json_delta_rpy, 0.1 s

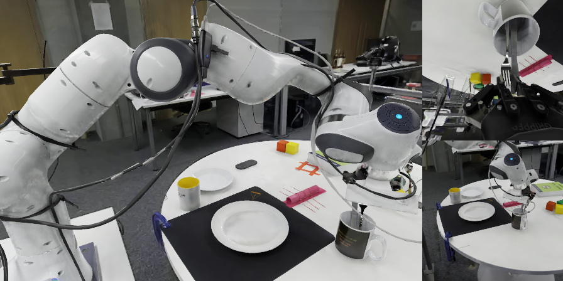R 788 -215 157, 47 35 -81, -60 80 0, 23. Camera 126 -581 577, 42 83 -37, 89 -46 -4

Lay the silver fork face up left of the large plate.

{"arm": {"position": {"x": 2.2, "y": 2.4, "z": 23.5}, "grip": 0.00}}
